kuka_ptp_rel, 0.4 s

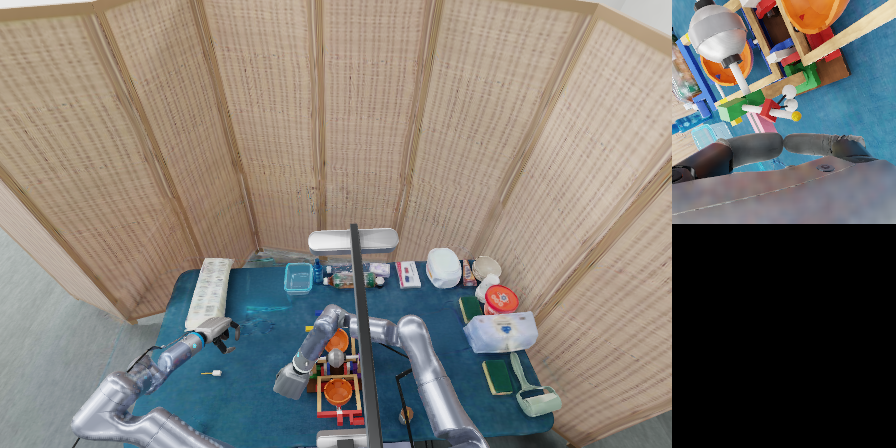R joints 105 -91 43 -61 130 58 71, 303 120 170, 54 -25 -80, -69 42 -59, 0, tips -8 104 106, -23 117 131, -28 81 85, -45 83 78, -63 85 72. L joints -42 -42 1 -87 105 37 -53, 401 332 186, -20 -55 -81, 98 -18 -12, 26, tips -5 93 119, 14 120 146, 16 84 79, 34 90 74, 51 88 66. Camera -97 30 1247, 69 -3 -72, -4 -100 0

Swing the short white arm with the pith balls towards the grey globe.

R: PTP_REL {A1 1.50, A2 -3.02, A3 -0.47, A4 5.94, A5 0.06, A6 1.79, A7 -1.46}
L: PTP_REL {A1 -0.01, A2 -0.04, A3 -0.14, A4 -0.05, A5 -0.30, A6 -0.11, A7 0.13}
L: GRIP(31.1)
